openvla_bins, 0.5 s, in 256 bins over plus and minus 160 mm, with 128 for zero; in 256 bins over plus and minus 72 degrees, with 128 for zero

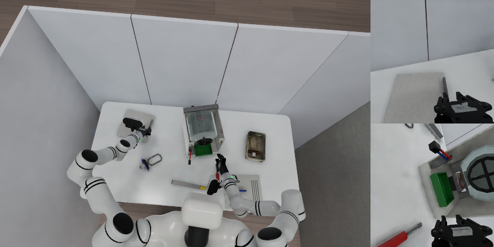R 180 189 1216, -14 -51 85, 20 -86 -48, 28. L -221 28 1273, 15 -25 96, 97 24 -9, 26. Camera 1269, 2 -41 -91

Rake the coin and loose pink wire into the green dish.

137 128 140 132 135 116 117 128 128 128 128 128 128 105
